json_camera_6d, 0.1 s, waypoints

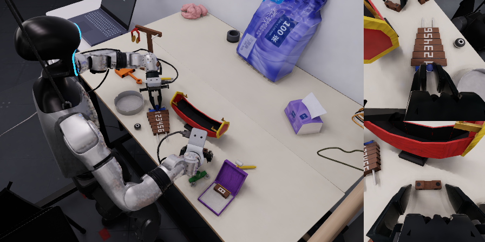R 59 101 1027, 23 -15 96, 95 23 -19, 70. L -95 -54 1144, 12 99 10, -98 14 -12, 14. Camera 851, 0 -66 -75
{"right": {"position": [0.059, 0.101, 1.027], "rotation": [0.194, -0.962, -0.192, 0.954, 0.231, -0.192], "gripper": 0.070}, "left": {"position": [-0.095, -0.054, 1.144], "rotation": [0.136, 0.081, -0.987, -0.983, 0.136, -0.124], "gripper": 0.014}}

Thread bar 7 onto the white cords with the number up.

{"right": {"position": [0.059, 0.102, 1.034], "rotation": [0.186, -0.965, -0.187, 0.957, 0.221, -0.187], "gripper": 0.068}, "left": {"position": [-0.095, -0.054, 1.144], "rotation": [0.135, 0.081, -0.988, -0.983, 0.137, -0.123], "gripper": 0.000}}
